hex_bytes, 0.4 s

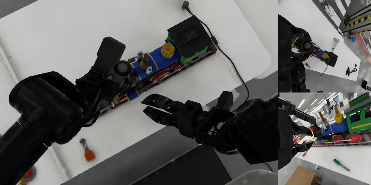R 24 954 166, -76 55 35, 22 72 -66, 29. L -40 899 261, 29 82 50, 86 0 -50, 49. Camera 1101, 0 98 21, 100 0 0

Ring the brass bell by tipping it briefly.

8068048048007FF7FEAD2986911917801801800F0C
